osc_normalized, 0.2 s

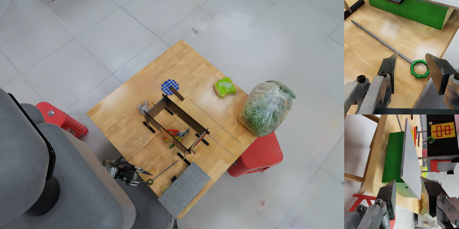R 116 -257 61, 70 67 -26, 19 18 97, 35. L 157 -31 35, 51 -63 -58, -82 -56 -11, 37. Camera 171 -177 1111, 26 28 -93, 73 -68 0

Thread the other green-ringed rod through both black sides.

[-0.006, 0.012, 0.001, 0.004, 0.003, 0.011, 0.19, -0.046, -0.017, -0.020, -0.040, 0.083, 0.068, 0.13]
